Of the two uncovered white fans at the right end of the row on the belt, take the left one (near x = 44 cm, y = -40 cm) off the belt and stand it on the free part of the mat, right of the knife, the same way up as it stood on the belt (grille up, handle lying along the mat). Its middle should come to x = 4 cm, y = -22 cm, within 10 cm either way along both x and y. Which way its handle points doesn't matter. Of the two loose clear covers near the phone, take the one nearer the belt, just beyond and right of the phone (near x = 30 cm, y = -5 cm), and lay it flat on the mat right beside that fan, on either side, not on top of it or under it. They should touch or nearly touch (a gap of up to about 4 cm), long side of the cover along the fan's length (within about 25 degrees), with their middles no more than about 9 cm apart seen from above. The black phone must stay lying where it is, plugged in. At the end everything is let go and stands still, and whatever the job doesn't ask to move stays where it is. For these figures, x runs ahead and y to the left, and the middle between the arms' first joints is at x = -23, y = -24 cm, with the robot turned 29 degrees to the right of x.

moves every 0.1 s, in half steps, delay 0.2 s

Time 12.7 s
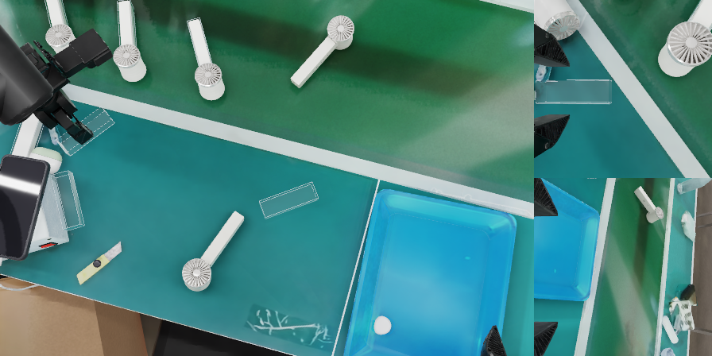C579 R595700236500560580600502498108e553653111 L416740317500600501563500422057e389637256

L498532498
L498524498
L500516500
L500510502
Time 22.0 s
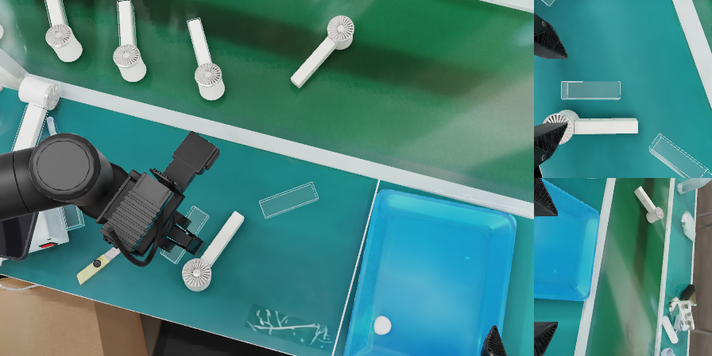C579 R595700236500560580600502498108e553653111 L464722267500600500583500445074e388642252

done
